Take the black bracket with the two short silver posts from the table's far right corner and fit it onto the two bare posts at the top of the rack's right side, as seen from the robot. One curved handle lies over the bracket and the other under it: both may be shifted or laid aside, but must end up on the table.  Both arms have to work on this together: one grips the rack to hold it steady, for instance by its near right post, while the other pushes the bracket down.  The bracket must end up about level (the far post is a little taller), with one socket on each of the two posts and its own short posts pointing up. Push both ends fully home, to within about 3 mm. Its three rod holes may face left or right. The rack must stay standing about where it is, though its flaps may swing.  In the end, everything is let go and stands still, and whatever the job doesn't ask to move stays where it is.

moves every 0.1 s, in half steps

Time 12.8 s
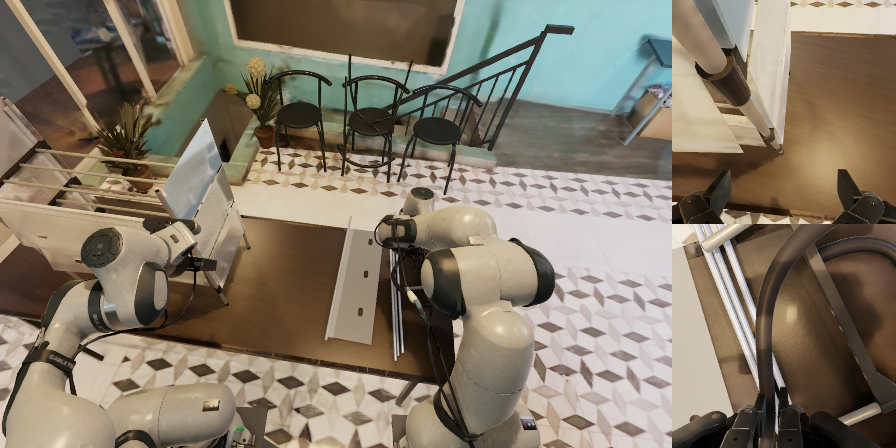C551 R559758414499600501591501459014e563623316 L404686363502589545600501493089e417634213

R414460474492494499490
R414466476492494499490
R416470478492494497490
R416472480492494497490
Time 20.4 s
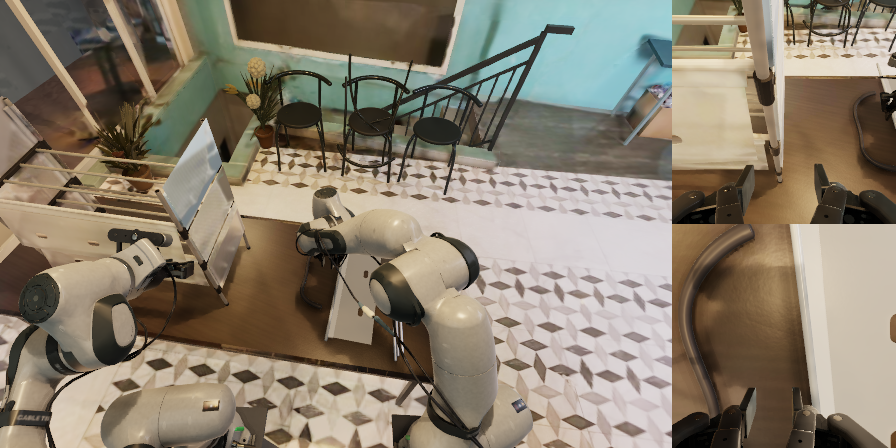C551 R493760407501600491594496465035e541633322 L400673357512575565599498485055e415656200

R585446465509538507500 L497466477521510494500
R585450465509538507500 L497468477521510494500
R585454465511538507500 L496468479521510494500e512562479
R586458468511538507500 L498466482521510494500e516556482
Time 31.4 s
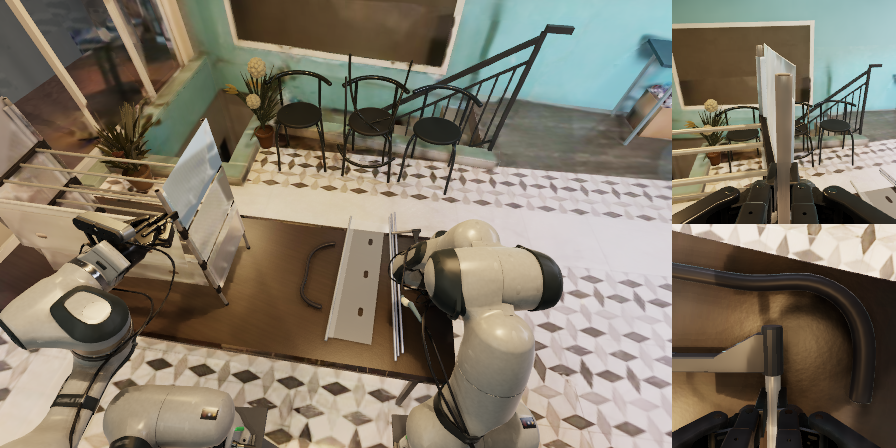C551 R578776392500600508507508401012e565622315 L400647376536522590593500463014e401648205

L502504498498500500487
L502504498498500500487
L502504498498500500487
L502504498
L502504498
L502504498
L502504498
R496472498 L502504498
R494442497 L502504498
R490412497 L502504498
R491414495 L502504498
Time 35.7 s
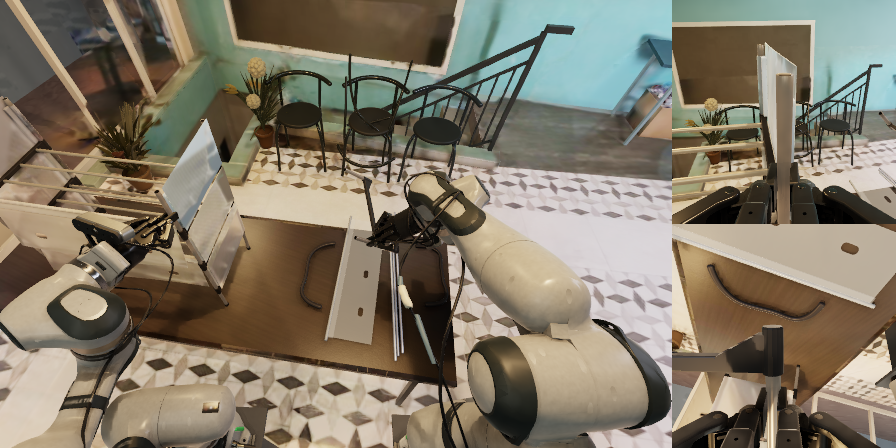C551 R522695388431572506509517402012e567607270 L400647376536522590593499463014e411644206

R451414474494498521490 L502504502
R449410474492498521490 L502504502
R441402473491498523490 L502504502
R451416474492498519490 L502504502
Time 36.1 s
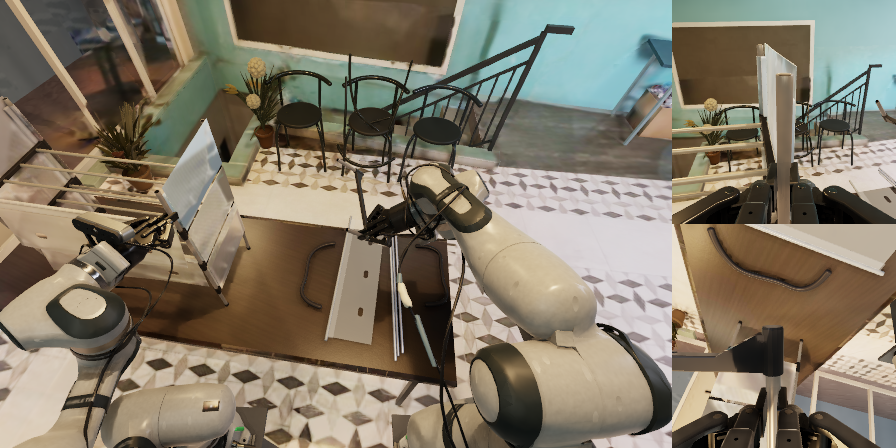C551 R514686387424565506509518402012e568607269 L400647376537522590593499463014e413644206

R451414474490498519490 L502504502
R447412472490500519490 L502504502
R441402471489500523490 L500504502e515494506
R453416472490498517490 Le517492506
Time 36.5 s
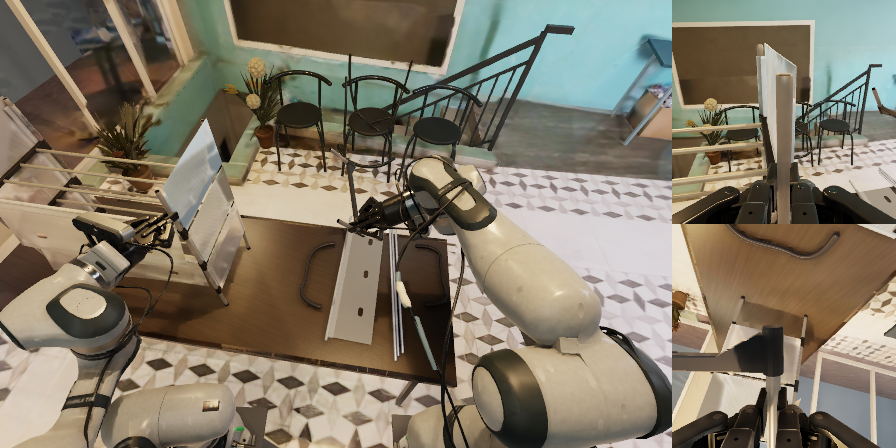C551 R507676387419558505507518402012e568607267 L400647376537523590593499463014e413643206

R451414470490498517490
R449412472490498519490
R439404471490498521490
R451420470490498517490
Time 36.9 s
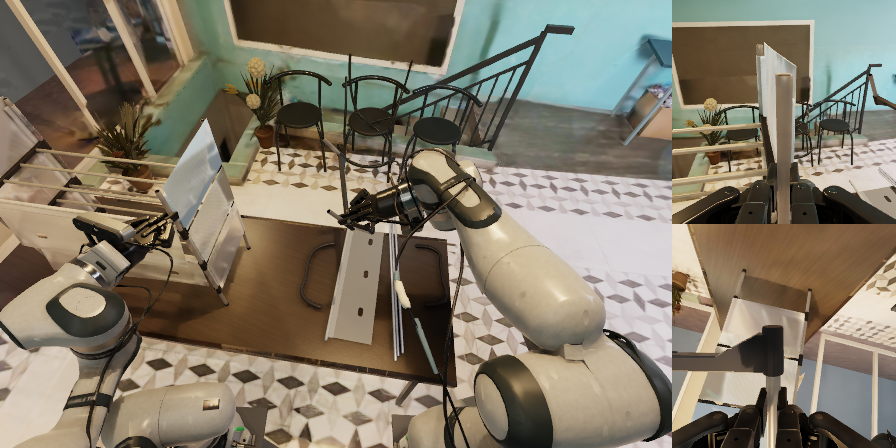C551 R500667386414551505506518402012e568607266 L400647376537523590593499463014e415643207

R449418470490498515490
R447414470488498517490 Le516496504
R439404469488498519490 Le518496504
R451420470490498515490
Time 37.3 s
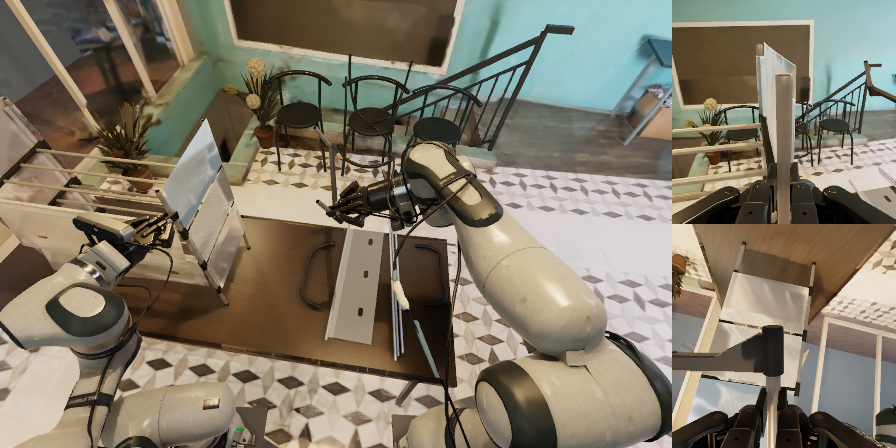C551 R492657386411544504504518402012e568607265 L400647376537523590593499462014e416642207

R449418468490498515490
R447416470490498515490
R441408471490500517490
R453422472490500513490
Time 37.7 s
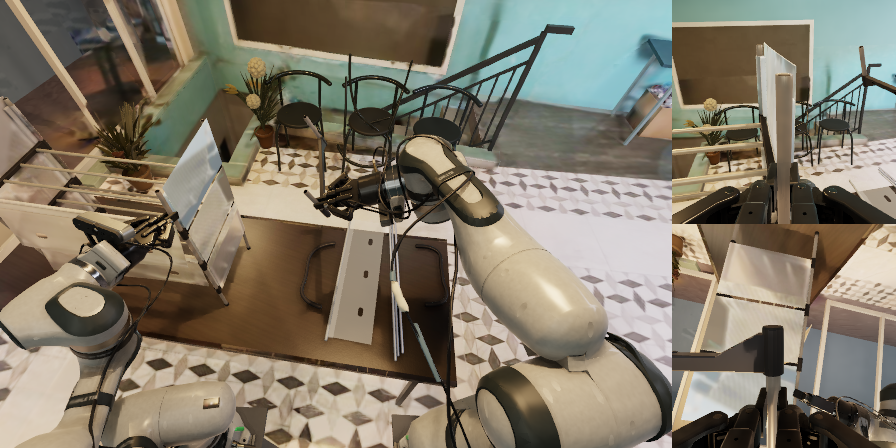C551 R484648384407538504503517401012e568607264 L400647376537523590593499462014e417642207

R451422474490500513490 Le516496504
R448420478490502513490 Le518496504
R440412479490504515490
R452426480491504511490
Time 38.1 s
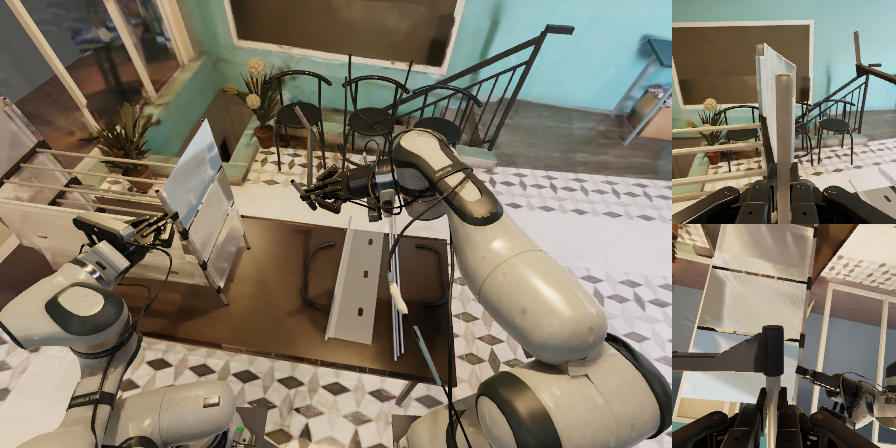C551 R476639383405531503502516401012e567607264 L400647376537523590593499462014e419642208

R448424480491502511490
R446420480491504511490
R440412481490504513490
R452426482493504511490
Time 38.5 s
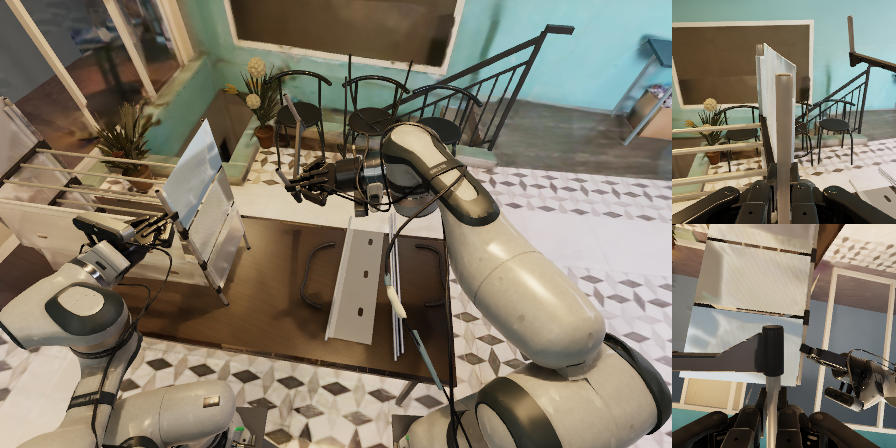C551 R468630382403526505499514401012e567607264 L400647376537523590593499462014e419641208

R448426480493502511490 Le516496504
R446424482493504511490 Le518496504
R438416483490504513490
R448430484491502511490
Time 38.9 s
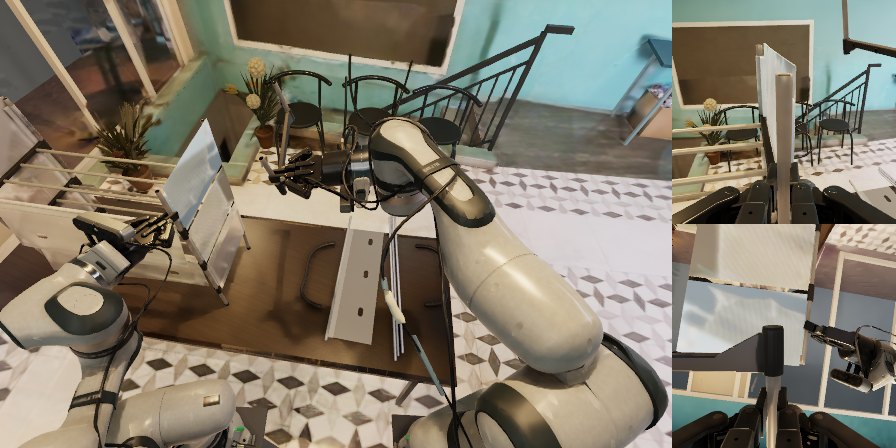C551 R460621381402520506497514401012e566607263 L400647376537523590593499462014e421641208

R444430483491502511490
R439428487491504511490
R431422490490504513490
R441434489493502511490
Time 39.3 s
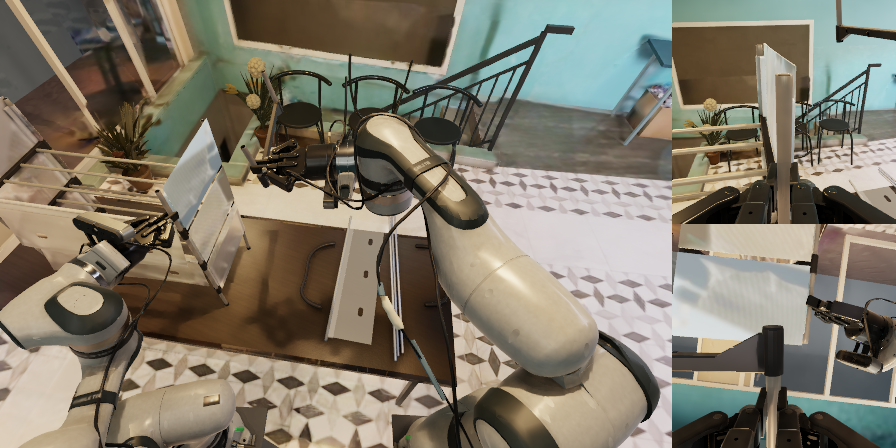C551 R452613379401515508494513401012e565607264 L400647376537523590593499462014e422641209

R439434491493502511490 Le516498504
R434432492493502511490 Le518496504
R425424491490504513490
R437436491491502509490
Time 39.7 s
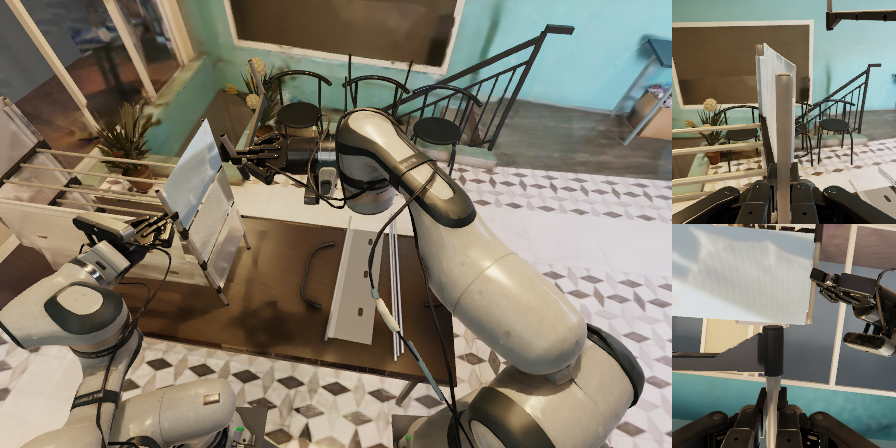C551 R443606379401510510491512401012e563607266 L400647376537523590593499462014e423641209

R433436488493502511490
R429436490493502511490
R423432491492502513490
R433440490493502511490
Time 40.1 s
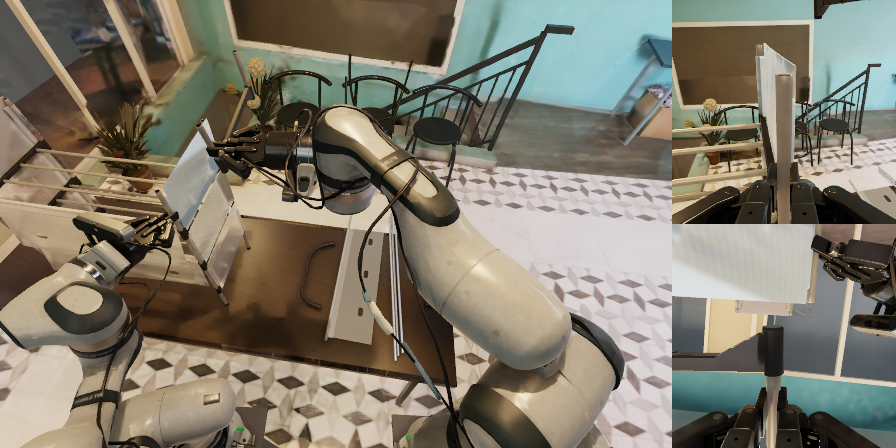C551 R433599377401506512488511401012e560607269 L400647376537523590593499462014e424640209

R437448491493502509490 Le516498504
R444456494493502509490 Le518498504
R451458492493500509490
R455462493495500507490
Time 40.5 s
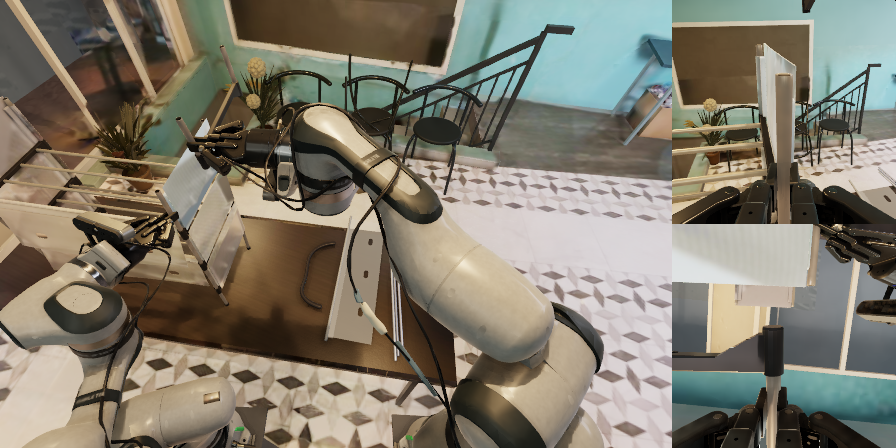C551 R425596377401503514486509401012e557607272 L400647376537523590593499462014e425640210

R461464491495500507490
R467466492495500507490
R471466491495500506490
R475468491497500506490
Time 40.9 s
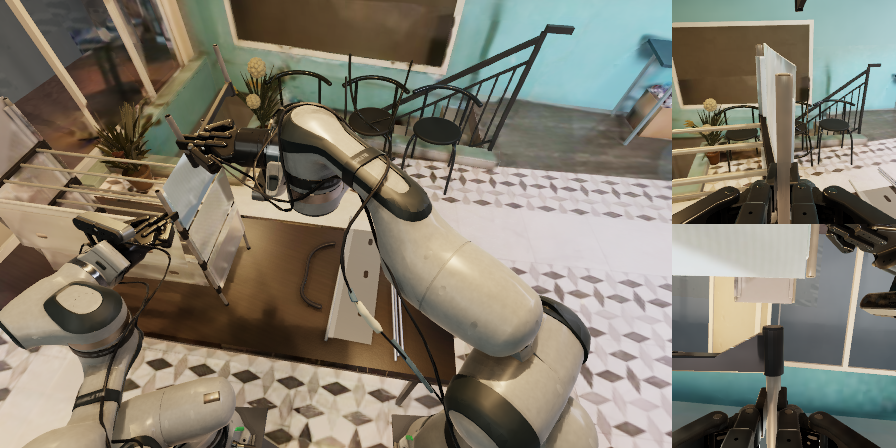C551 R421595377401501515485508401012e556607274 L400647376537523590593499462014e426640210

R477468491497500506490
R475468489497498506490 Le516498504
R481470490 Le517498506
R485472490
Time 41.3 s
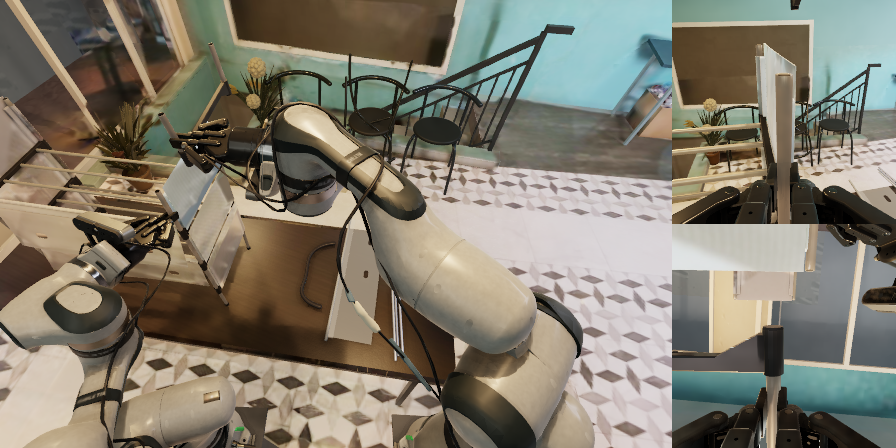C551 R419594377401500515485508401012e555608275 L400647376537523590593499462014e427640210

R491474493
R493476491
R495476491
R495476489
R495476489
R495476489
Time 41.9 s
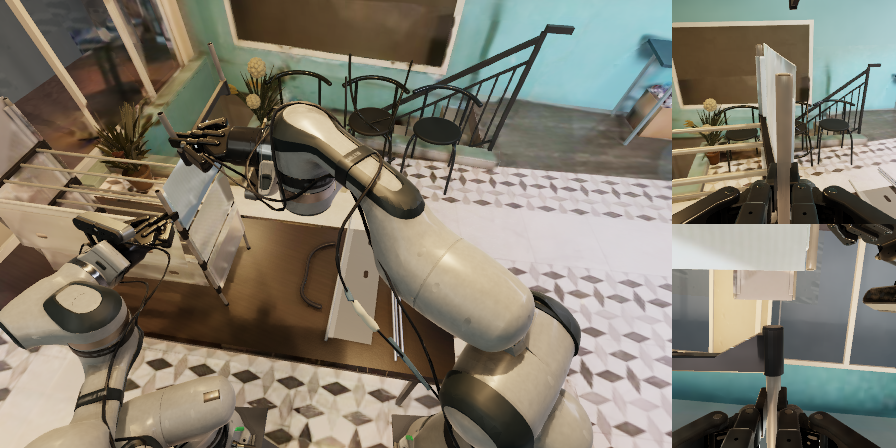C551 R418594377401500515485507401012e554608275 L400647376537523590593499462014e428640211

R495476489
R495478491
R497486494
R500494498
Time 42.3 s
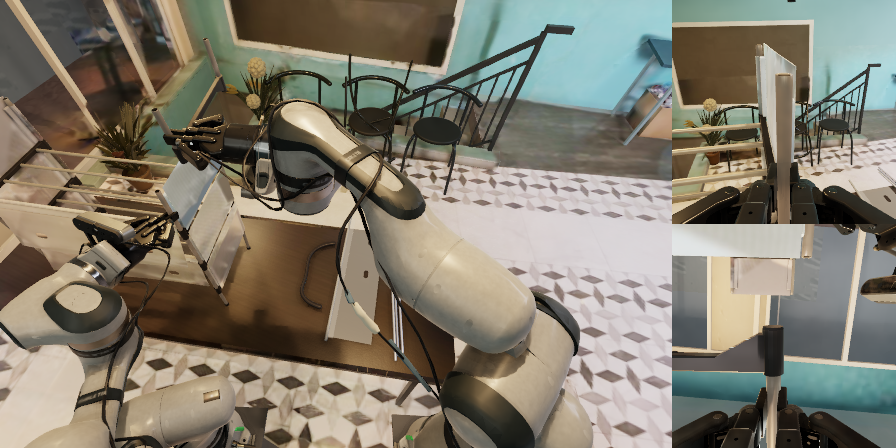C551 R417591375401498514486508401012e554608275 L400647376537523590593499462014e428640211

hold
hold
hold
hold
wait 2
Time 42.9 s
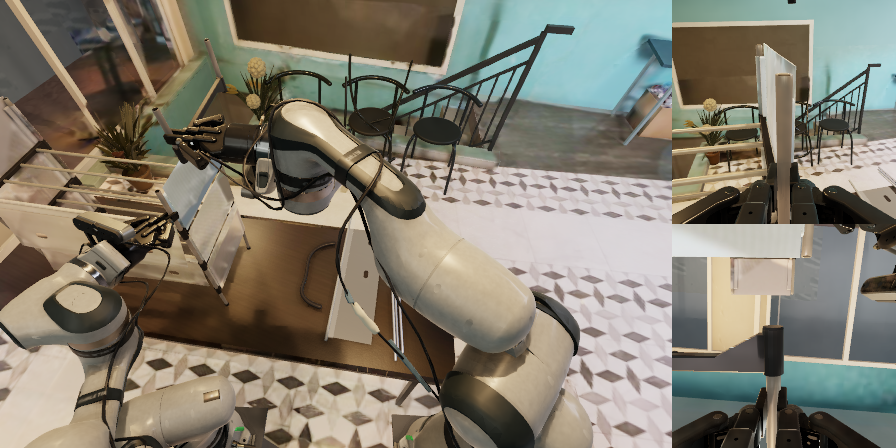C551 R418591376401498515485507401012e554608275 L400647376537523590593499462014e428640211

hold
hold
hold
R478504495
R455508493
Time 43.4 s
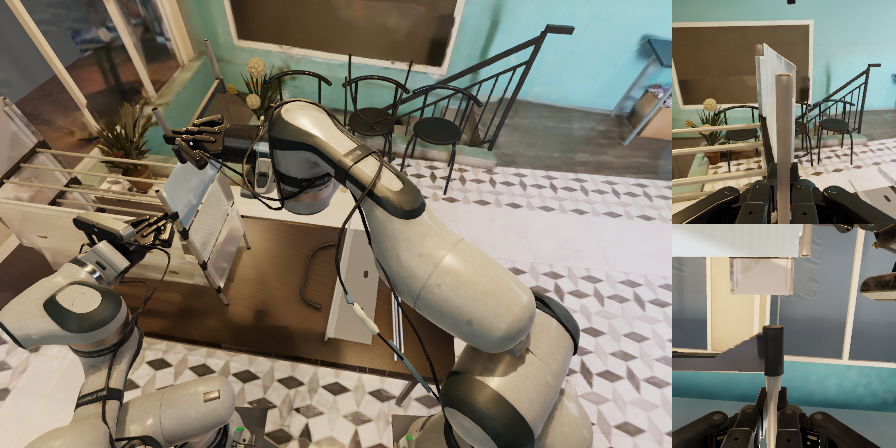C551 R417591375401498514486506401012e554608276 L400647376537523590593499462014e428640211

R436516493
R424522493
R428530498
R439532501
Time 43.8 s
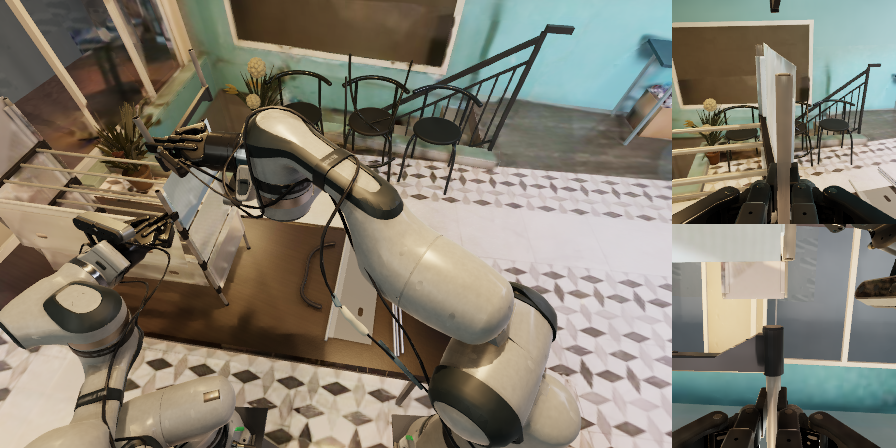C551 R407595373401499513487504401012e550609279 L400647376537523590593499462014e428640211

R453530505
R471518507506504503490
R477512505506504503490
R482510502506502503490
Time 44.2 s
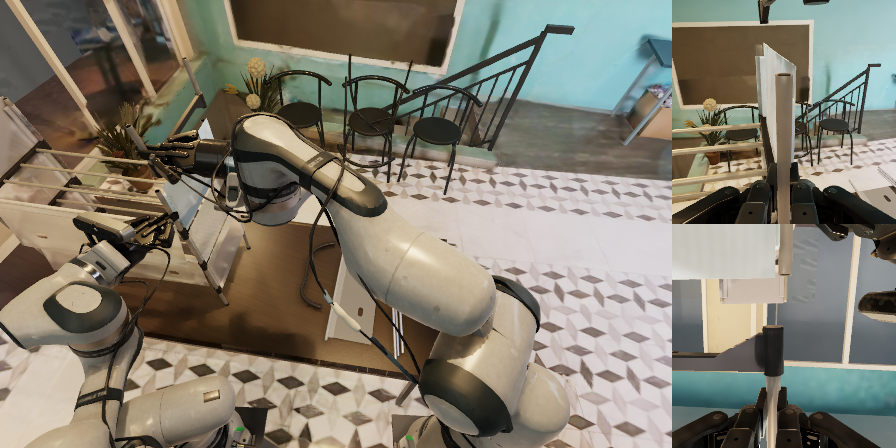C551 R403599373401499514486504401012e547610282 L400647376537523590593499462014e428640211

R482510500506502501490
R484512500506502501490
R484514500506502501490
R484514500506502501490
